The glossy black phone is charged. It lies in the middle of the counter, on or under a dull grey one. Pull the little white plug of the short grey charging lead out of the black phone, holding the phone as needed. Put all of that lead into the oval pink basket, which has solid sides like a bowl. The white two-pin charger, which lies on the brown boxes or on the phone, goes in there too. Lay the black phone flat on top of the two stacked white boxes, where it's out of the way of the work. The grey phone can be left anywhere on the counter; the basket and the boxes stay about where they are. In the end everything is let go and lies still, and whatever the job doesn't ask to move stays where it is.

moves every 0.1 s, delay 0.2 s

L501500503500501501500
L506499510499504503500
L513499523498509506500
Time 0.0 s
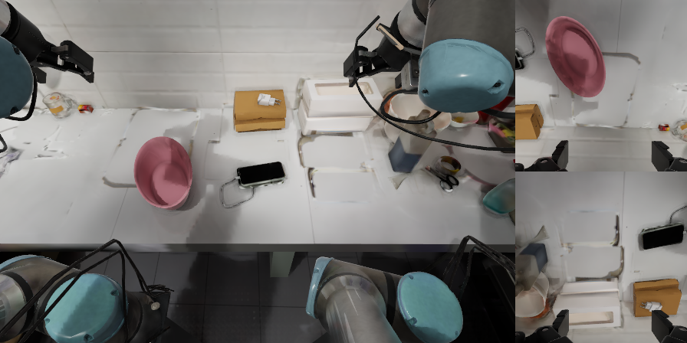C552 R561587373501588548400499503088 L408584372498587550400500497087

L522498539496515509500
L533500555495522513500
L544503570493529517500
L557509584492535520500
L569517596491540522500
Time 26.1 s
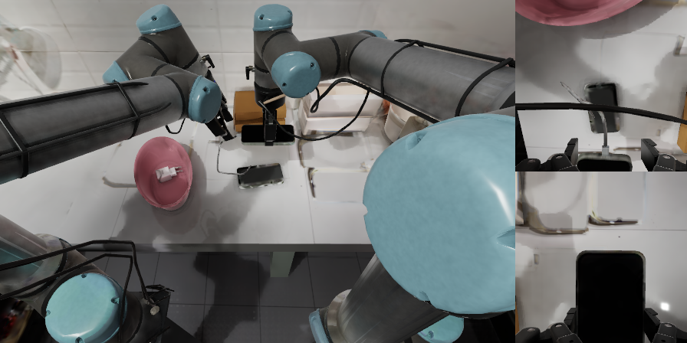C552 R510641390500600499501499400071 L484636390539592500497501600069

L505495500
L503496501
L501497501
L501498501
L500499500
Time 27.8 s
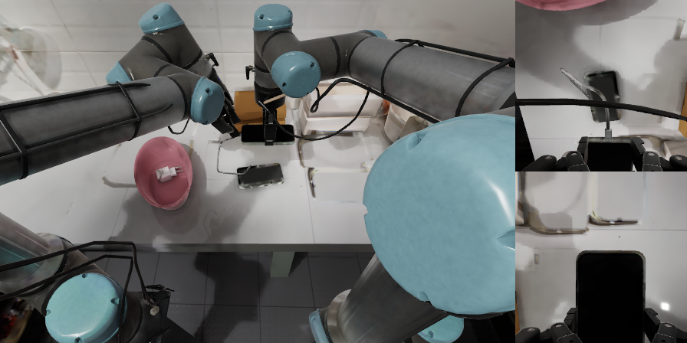C552 R510641390500600499501499400071 L487635390542591501499500600035

L499509500
L499509500
L499508501
L500507501
L500507501
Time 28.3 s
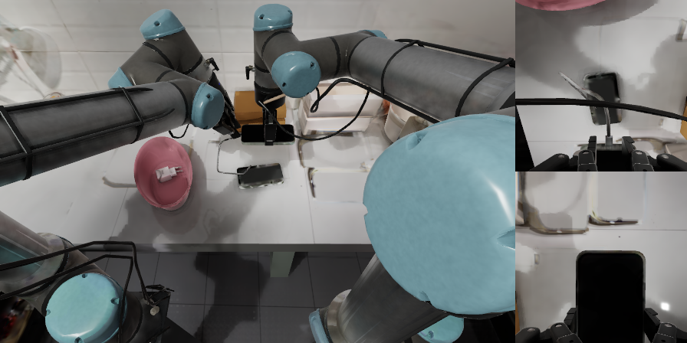C552 R510641390500600500501499400071 L487637389542591501499500600030

L500506500
L499506500
L499506500
L499506500
L499506500
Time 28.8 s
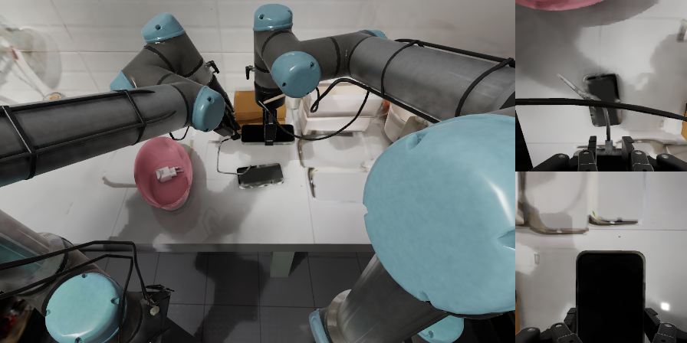C552 R510641390500600500501500400071 L487639390542591501499500600030

L499506500
L500505500
L500505501
L500505501
L500505501
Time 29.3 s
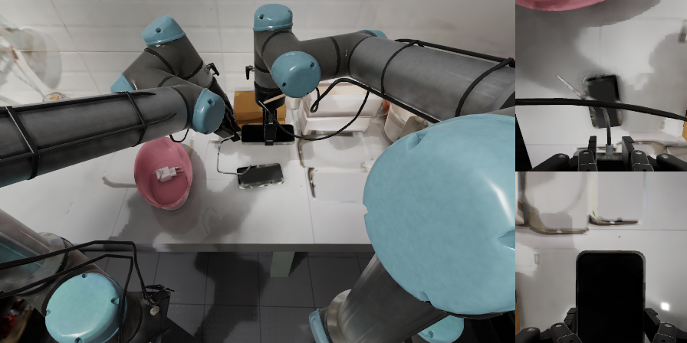C552 R510641390500600500501500400071 L487640390542591501499500600030

L499504500
L499503500
L499502500
hold
hold
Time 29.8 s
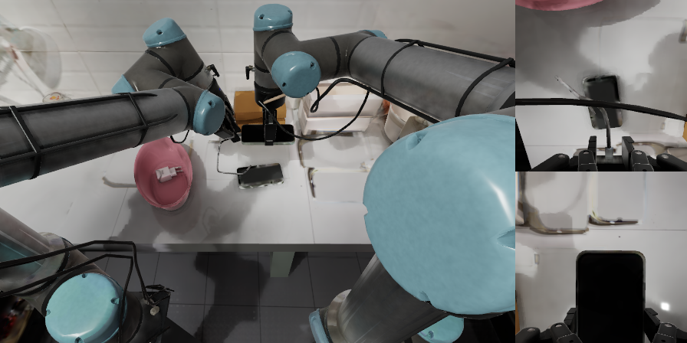C552 R510641390500600500501500400071 L487641390542591501499500600030

hold
L500502500499500500470
L500502500499500500470
L500502500499500500470
L499501500
L499500500500500500476
L499499500500500500490
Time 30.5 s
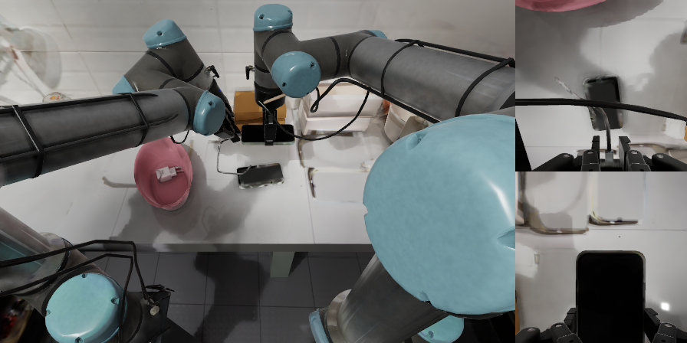C552 R510641390500600500501500400071 L487642390542591500499500600016

L495499500501500500492
L492499500501500500492
L490499500501500500492
L488499500
L488499500
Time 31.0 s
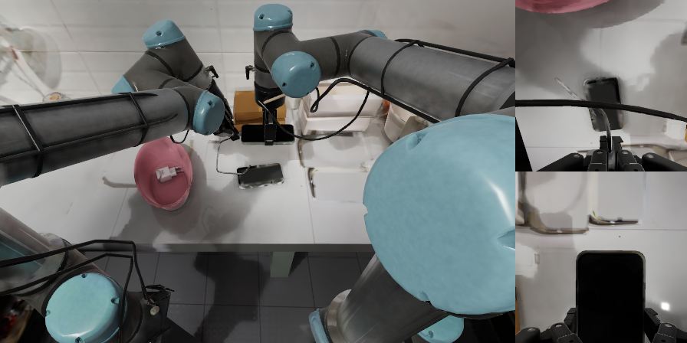C552 R510641390500600500501500400071 L486642390542591500499500600008

L489499500
L490500499
L492500499
L492494499
L492488499
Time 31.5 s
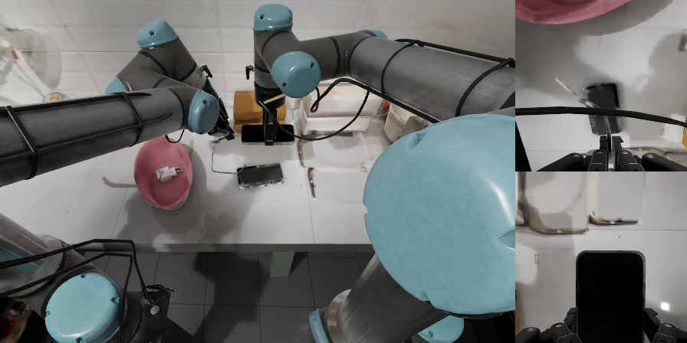C552 R510641390500600499501499400071 L482642390542591500499500600008

L492485499
L494486500
L496489500
L498493500
L499496500
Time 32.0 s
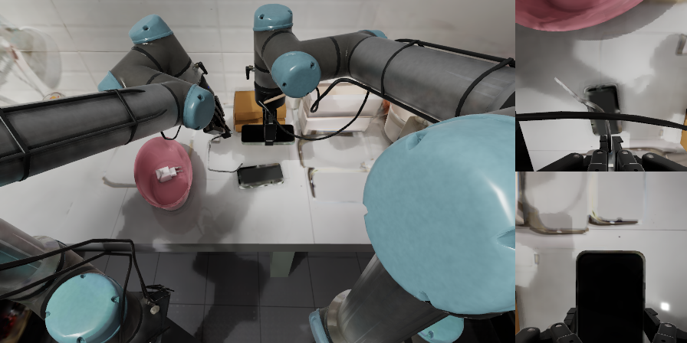C552 R510641390500600499501499400071 L480639390542591500499500600008

L500497500
L500498500
hold
hold
hold
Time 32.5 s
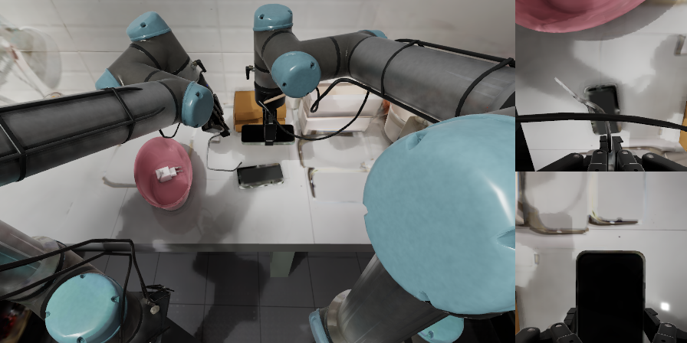C552 R510641390500600499501499400071 L480638390542591500499500600008

hold
L469499499499493503492
L402498489498479510492
L339498471497465517492
L352499471497468515492
L388500473497476512492
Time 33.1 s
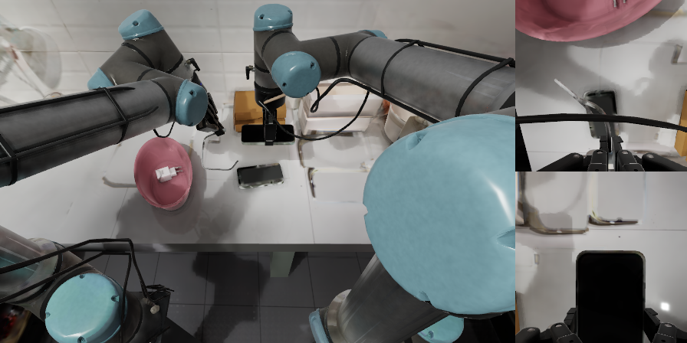C552 R510641390500600499501499400071 L467637389538592504490500599008

L406502469497479510492
L439503477498486507492
L458503483498491505492
L475502490499494503492
L487502494499497501492
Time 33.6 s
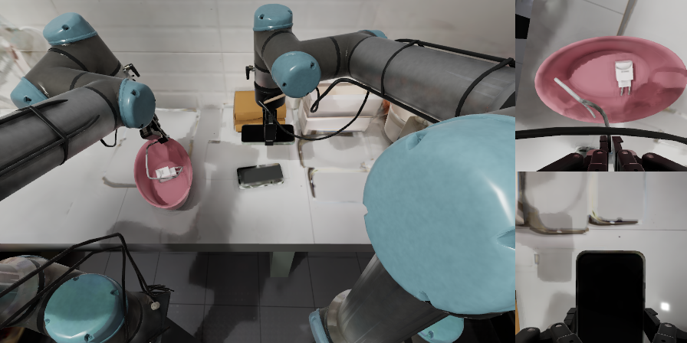C552 R510641390500600500501500400071 L435637381526596509466500594008

L493502497
L497502498
L498502499
hold
hold
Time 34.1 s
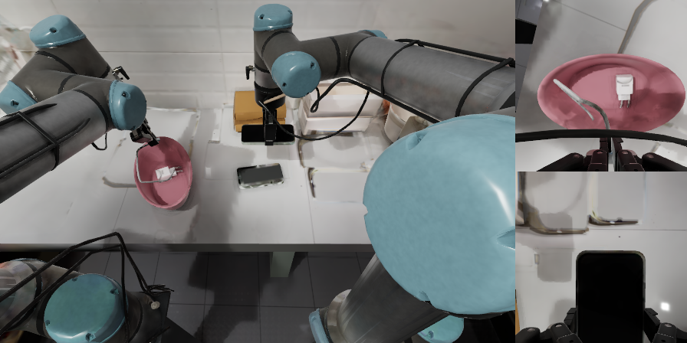C552 R510641390500600500501500400071 L432637379524597509464500593008

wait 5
R505499511
R521497539
R546496579500499500490
R580497619500497500490
R572498604
R601502621500497500490
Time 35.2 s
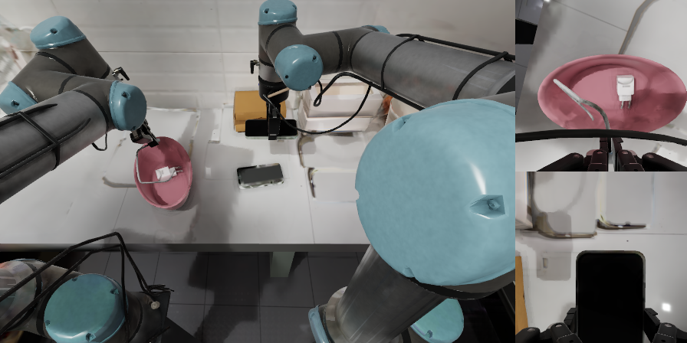C552 R516641401500600500502500400071 L432637379524597509464500593008

R580503589
R607507601500497500490
R584506575
R606510582
R582508560
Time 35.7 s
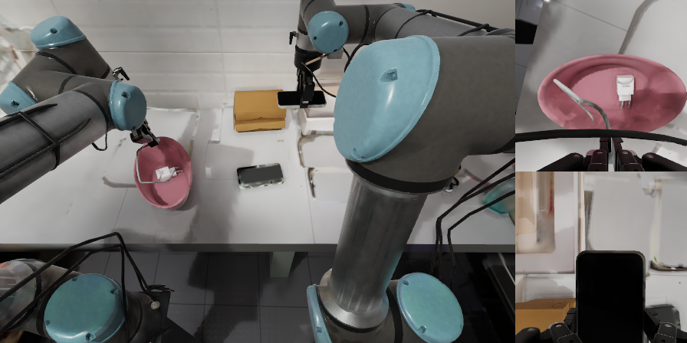C552 R542641433500600500505500400071 L432637379524597509464500593008

R592511560500498500490
R580510548
R561508534
R540506522
R523503511
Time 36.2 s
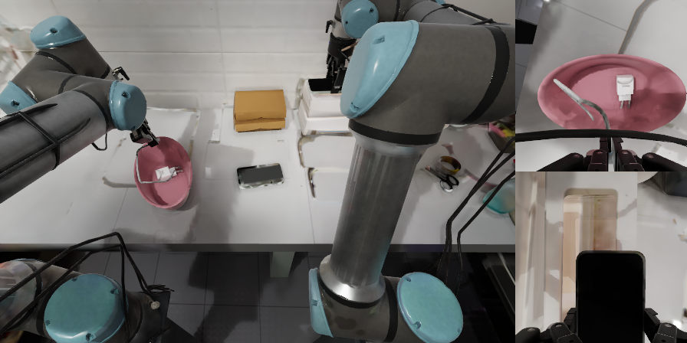C552 R566644450500600500506500400071 L432637379524597509464500593008

R511502506
R506501503
R503501501
hold
hold
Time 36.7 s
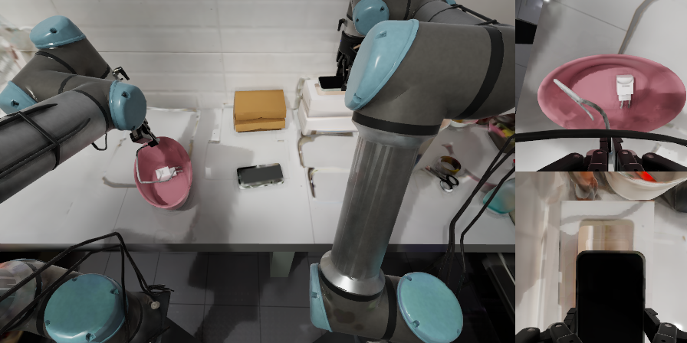C552 R573645454500600500507500400071 L432637379524597509464500593008

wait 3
L501506501
L502520505
L503541509
L503565511
L503585510
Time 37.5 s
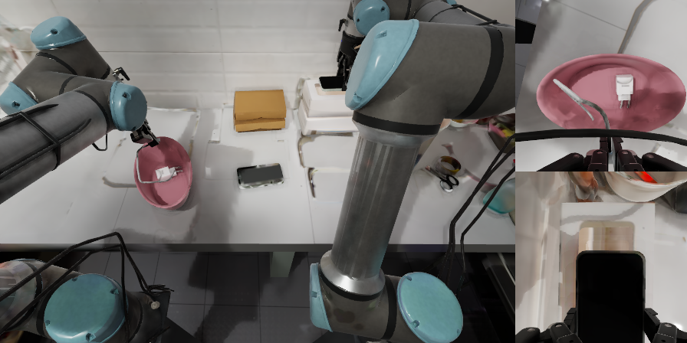C552 R574645454500600500507500400071 L432638380525596509464500593008

L502598506
L500602499
L498597492
L497584487
L497564486
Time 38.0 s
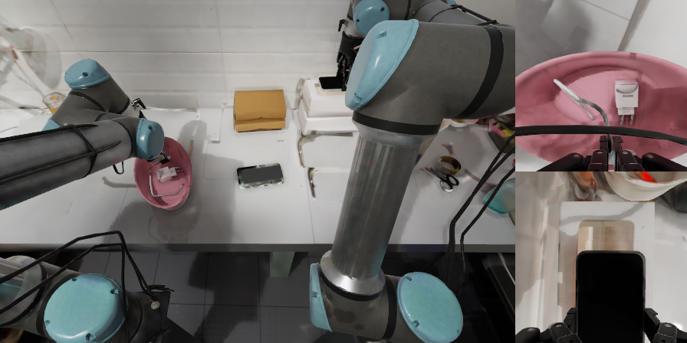C552 R574645454500600500507500400071 L433666383524596509464500593008

L498542489
L499525492
L499513495
L500507497
L500504498
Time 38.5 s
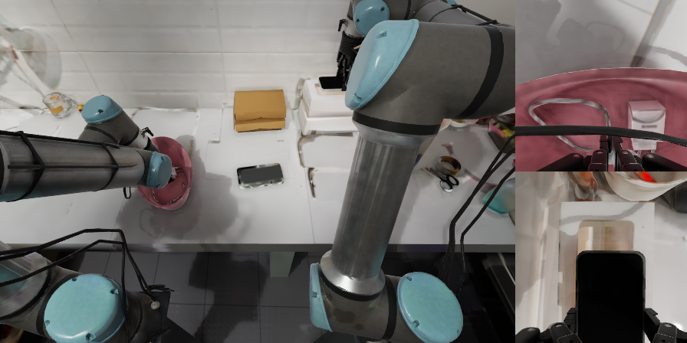C552 R574645454500600500507500400071 L432681380525596509464500593008

L500503499
L500502499
hold
hold
R500502501 L500501500
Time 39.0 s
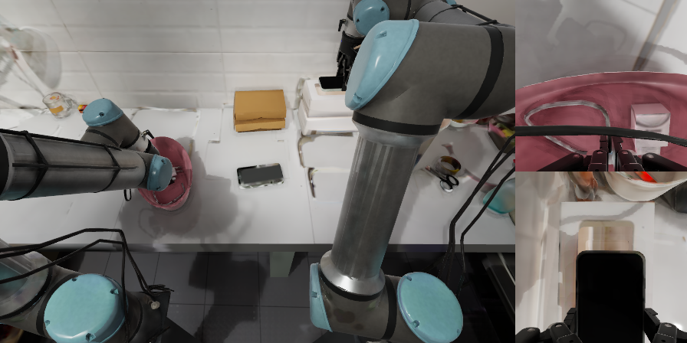C552 R574645454500600500507500400071 L432682379524597509464500593008

R501503501 L500502500
R501505500 L500503500
R501506500 L500504500
R501507500 L500504500
R501508499 L500504500
R501508500 L500504500
R501508499 L500503500
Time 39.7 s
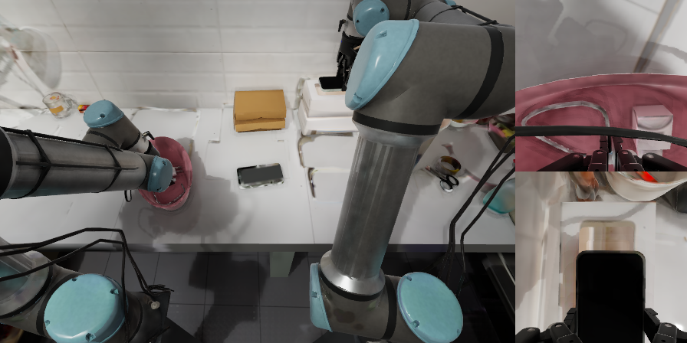C552 R574645454500600500507500400071 L432683379524597509464500593008

R501507500 L500503500
R501507499 L500503501
R501507499 L500503501
R501507499 L500503501
R501507499 L500503500
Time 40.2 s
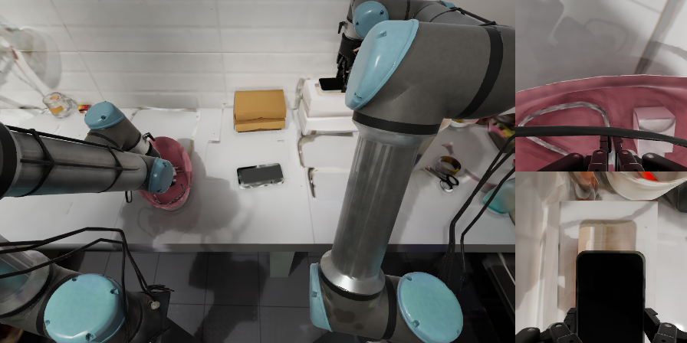C552 R574647454500600500507500400071 L432684379524597509464500593008

R501508500 L500503500
R500508500 L500503500
R500507500 L500503500
R500506500 L500502500
R500505499
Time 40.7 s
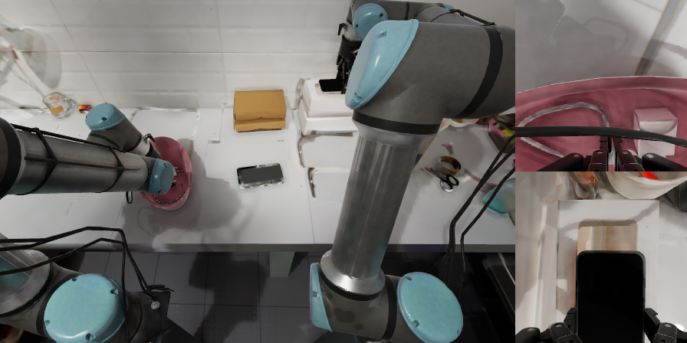C552 R574648454500600500507500400071 L432685379524597509464500593008

R500504499
R500503499
R500502499
hold
hold
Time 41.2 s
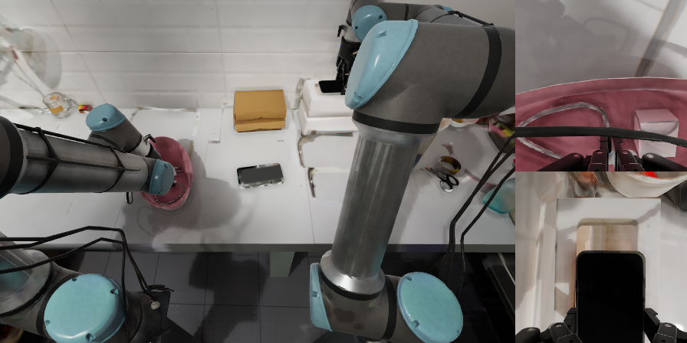C552 R574649454500600500507500400071 L432685379524597509464500593008

hold
R501499500500501500517 L500499500500500500516
R501499501500501500517 L500499500500500500516
R501498501500501500517 L500498500500500500516
R500498500500500500517 L500498500500500500516
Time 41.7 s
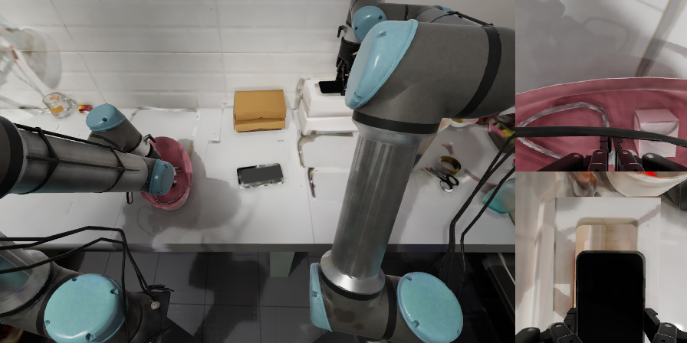C552 R574649454500600500507500400071 L432686379524597509464500593008

R500493501500500500514 L500492501500500500515
R500489500 L500486501
R500484500 L500481501
R500481500 L500477501
R500479500 L500475501
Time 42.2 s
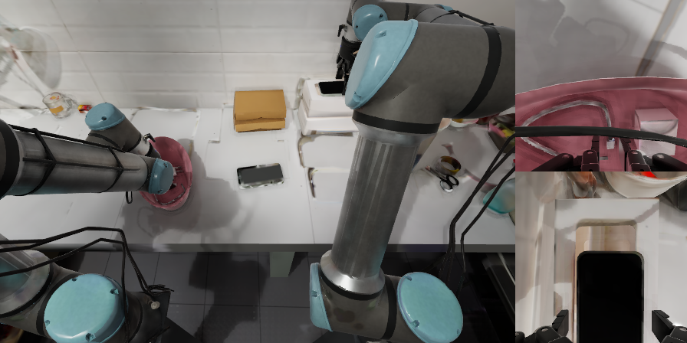C552 R574648454500600499506499400088 L432684379524597509464501593024

R500478501 L500474501
R500478501 L500474501
R500477501 L500474501
R500481500 L500479501
R500480500 L500478501
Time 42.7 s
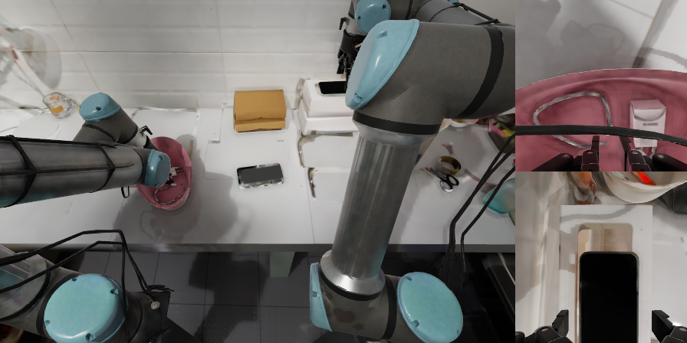C552 R574643454500600499506499400088 L432677379524597509464501593024

R500480500 L500478501
R500479500 L500477501
R500478500 L500475501
R500478500 L500475501
R500478500 L500474501
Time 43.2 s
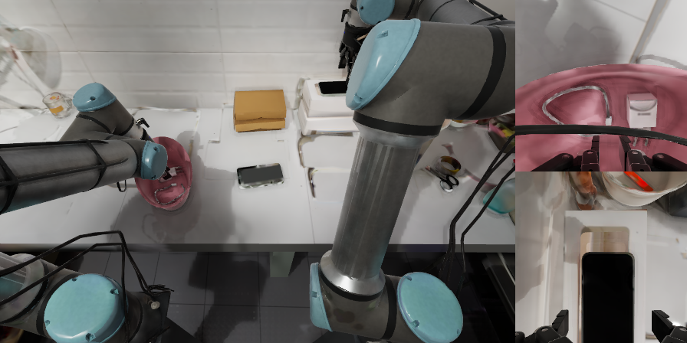C552 R574638454500600499506499400088 L432670379524597509464501593024

R500478500 L500474501
R499478500 L500474501
R499481500 L500478501
R499485500 L500484501
R499490500 L500490501
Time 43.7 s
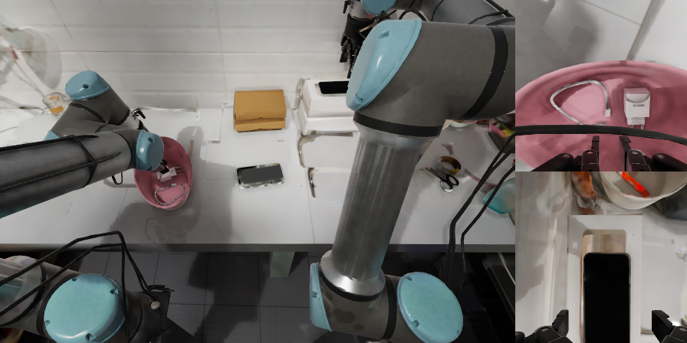C552 R574632454500600499506499400088 L432663379524597509464501593024

R500493500 L500494501
R500495500 L500497501
R500496500 L500498501
R500497500
R500498500
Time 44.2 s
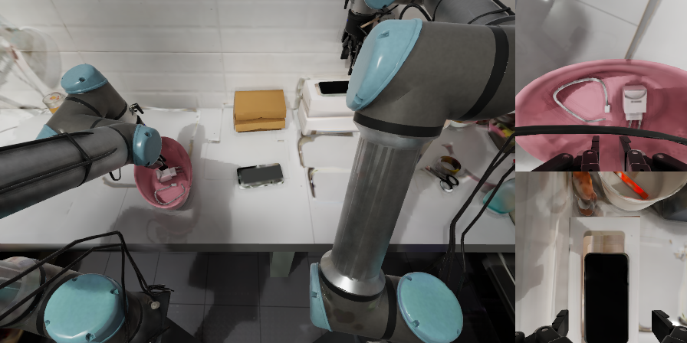C552 R574630454500600499506499400088 L432660379524597509464501593024

hold
hold
hold
hold
hold
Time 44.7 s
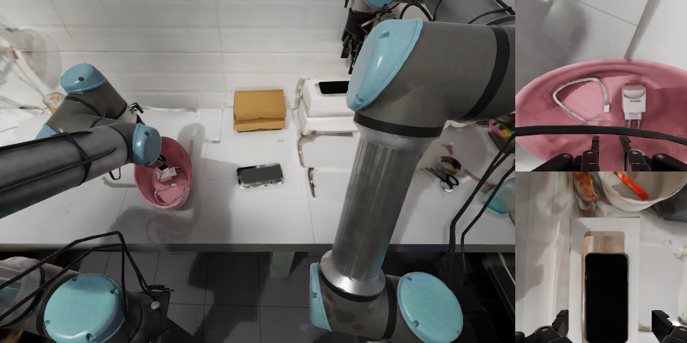C552 R574629454500600500506500400088 L432660379524597509464500593024

hold
hold
hold
hold
hold
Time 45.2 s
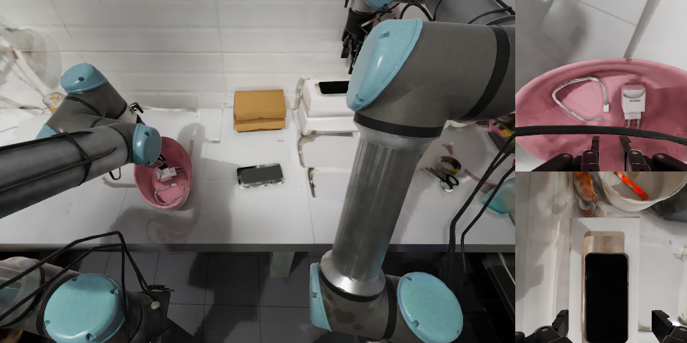C552 R574629454500600500507500400088 L432660380524597509464500593024

hold
hold
hold
hold
hold
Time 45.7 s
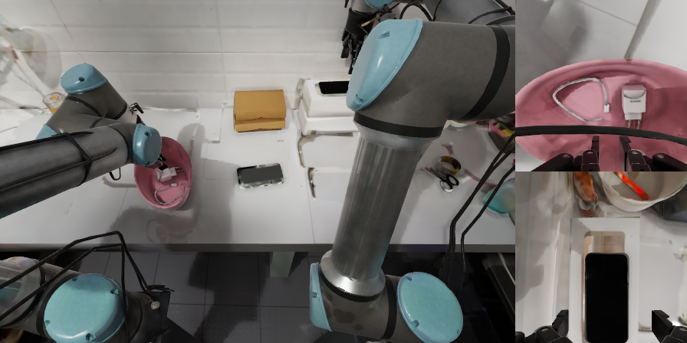C552 R574629454500600500507500400088 L432660379524597509464500593024

done
